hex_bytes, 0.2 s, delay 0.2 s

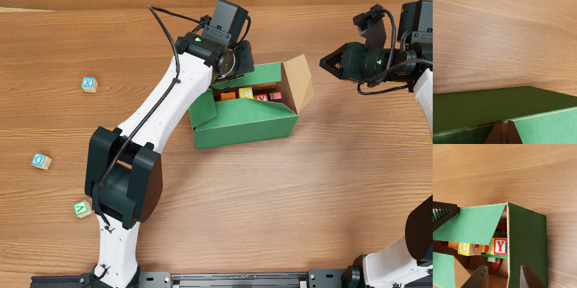R 222 654 400, -58 68 44, 80 58 15, 19. L 40 728 442, 31 85 43, 92 -38 9, 0. Camera 882, -1 94 33, 100 1 0

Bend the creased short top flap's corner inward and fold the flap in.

7547F77B470289C990E327F08107FD800800800FFF
